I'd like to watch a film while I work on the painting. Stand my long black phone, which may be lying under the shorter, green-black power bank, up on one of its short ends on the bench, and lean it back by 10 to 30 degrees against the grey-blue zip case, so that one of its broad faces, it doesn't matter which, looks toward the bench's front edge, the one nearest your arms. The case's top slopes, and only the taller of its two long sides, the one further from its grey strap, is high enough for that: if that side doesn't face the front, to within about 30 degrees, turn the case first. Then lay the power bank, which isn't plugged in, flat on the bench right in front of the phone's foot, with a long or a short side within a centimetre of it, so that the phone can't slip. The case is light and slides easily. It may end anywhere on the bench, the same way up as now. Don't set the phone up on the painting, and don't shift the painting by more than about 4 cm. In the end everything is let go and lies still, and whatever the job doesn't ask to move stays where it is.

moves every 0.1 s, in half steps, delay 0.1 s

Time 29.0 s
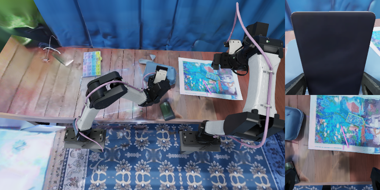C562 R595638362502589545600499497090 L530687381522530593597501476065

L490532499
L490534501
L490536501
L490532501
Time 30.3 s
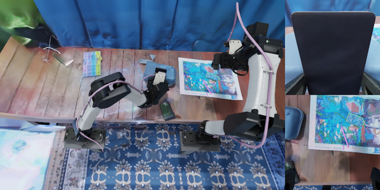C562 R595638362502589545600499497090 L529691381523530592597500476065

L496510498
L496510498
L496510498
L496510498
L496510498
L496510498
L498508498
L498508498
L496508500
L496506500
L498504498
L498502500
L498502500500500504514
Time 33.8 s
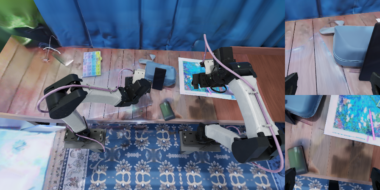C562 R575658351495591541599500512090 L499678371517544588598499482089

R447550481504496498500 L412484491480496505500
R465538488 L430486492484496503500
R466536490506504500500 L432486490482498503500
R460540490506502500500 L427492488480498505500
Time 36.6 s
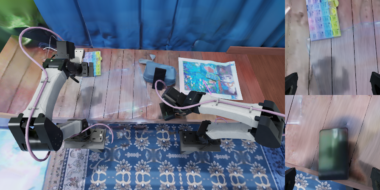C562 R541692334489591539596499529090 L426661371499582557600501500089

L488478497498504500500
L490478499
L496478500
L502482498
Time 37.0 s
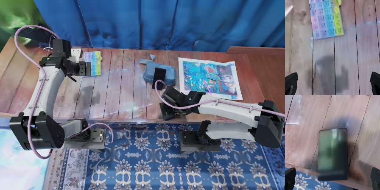C562 R541692334489591539596499529090 L423660371499583556600501500089

L504482498
L504482500
L504480500
L504480500
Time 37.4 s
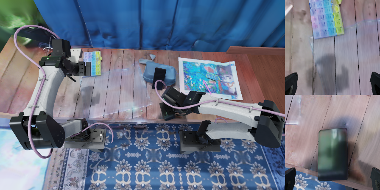C562 R541692334489591539596499529090 L423660371500583555600501499089

L504484500
L502490498
L502496498
L500496498
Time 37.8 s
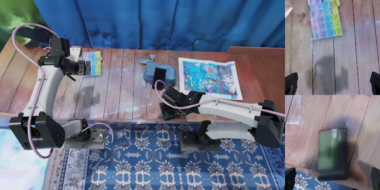C562 R541692334489591539596499529090 L424659371501583556600500498089

L500496500
hold
hold
hold
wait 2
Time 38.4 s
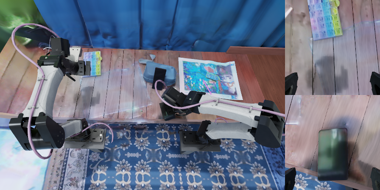C562 R541692334489591539596499529090 L424658371501583556600500498089

hold
R498530502
R498556506500498502500
R498572506
R493564510
R483546515504496508500
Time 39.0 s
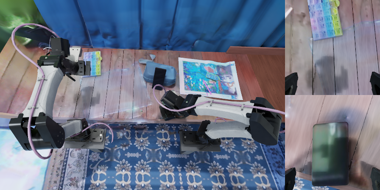C562 R543701333492592538595496530090 L424658371501583556600500498089

R483536517504498508500
R485530513504498508500
R489526511504498506500
R491522510502498506500
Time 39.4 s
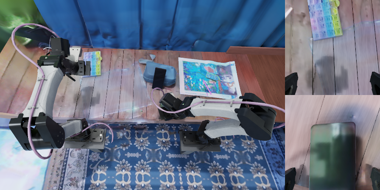C562 R541707335490592538595497530090 L424658371501583556600500498089

R494518508
R496516506
R498516504
R500520504
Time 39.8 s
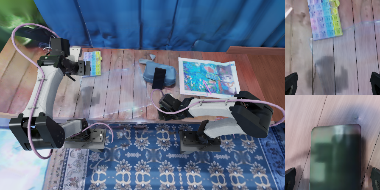C562 R540710335489591539595499531090 L424658371501583556600500498089

R500516504
R500510504
R500506502
R502504502
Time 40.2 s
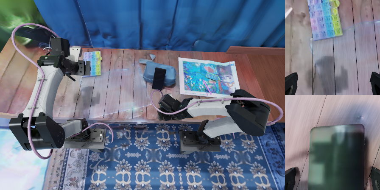C562 R540712336488591539595499531090 L424658371501583556600500498089

R504506500
R506506498
R504506498
hold
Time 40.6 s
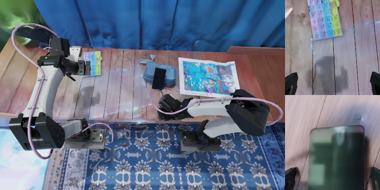C562 R540712336488591539595499531090 L424658371501583556600500498089

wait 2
R502502498
R502502498
R502502498
R502502498
R502502498
R502502498
R502502498
R502502496500500498460
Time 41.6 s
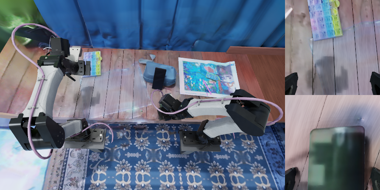C562 R540712336487591539595500531090 L424658371501583556600500498089

R502502498500500498460
R504502496498500498460
R504502496498500498460
R504502496498500498460
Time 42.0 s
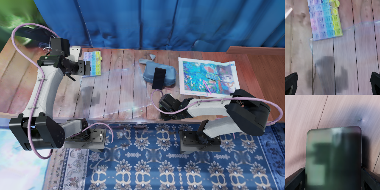C562 R540712336487591540595500531065 L424658371501583556600500498089

R504502496498500498460
R504502496
R504502496
R504502496
R504502496
R504502496
R504502496
R504502496
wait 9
R502484498
R502466498
R490436507500508500490
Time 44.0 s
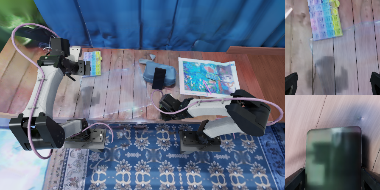C562 R541712335488592538595499531065 L424658371501583556600500498089

R469406522506516504490
R437408547512532509490
R419420562517542513490
R418450566517550511490
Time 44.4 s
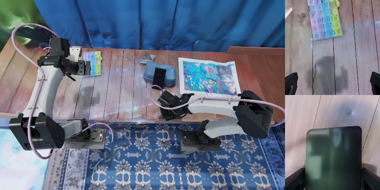C562 R540705335496594533597496524065 L424658371501583556600500498089

R422468566519556511490
R420472572521558511490
R416472578525558513490
R430468568525544515490
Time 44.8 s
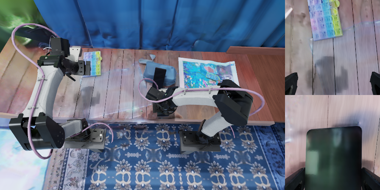C562 R532704339508595531600492501065 L424658371501583556600500498089

R444476567525534515490
R459484566523526513490
R458490570521522511490
R456488572523520511490
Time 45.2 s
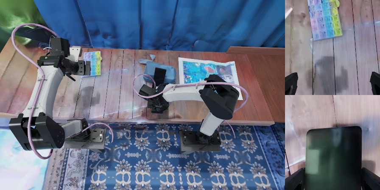C562 R527706344513594531599492485065 L424658371501583556600500498089

R456482572525518513490
R460478568525512513490
R465480564523508513490
R467480562523506513490
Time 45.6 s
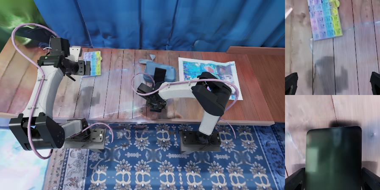C562 R526709347516594530597491479065 L424658371501583556600500498089

R465482564525504513490
R463482564525502513490
R463480560525502513490
R463476556523502513490
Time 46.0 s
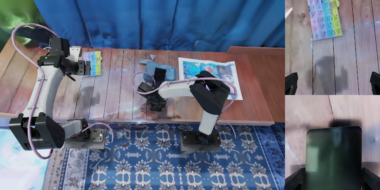C562 R527710348516594530597491477065 L424658371501583556600500498089

R463474554523500513490
R465474552523500511490
R465474550523500511490
R465474550523500511490
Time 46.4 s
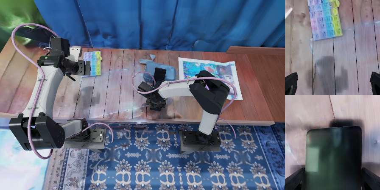C562 R526710349515594531597492476065 L424658371501583556600500498089

R468474544521500511490
R474480535516502509490
R485488521510502505490
R493494510
